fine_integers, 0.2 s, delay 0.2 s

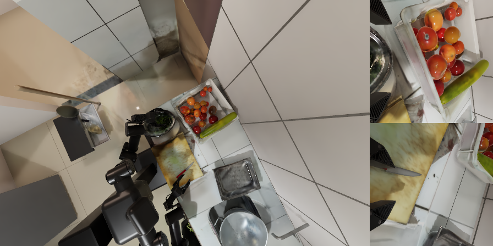R 296 -78 89, 72 25 -65, 42 -90 12, 54. L 369 443 144, 75 -31 -58, -36 -93 2, 103. Camera 458 278 1339, 2 5 -100, 90 -44 0
29566,-7786,8858,-27047,-6691,-12834,5425,36910,44327,14367,25972,-4702,13251,10300

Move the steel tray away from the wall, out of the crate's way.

37066,-16396,11726,-25887,-13289,-13354,5502,36910,44326,14367,25972,-4702,13251,10300
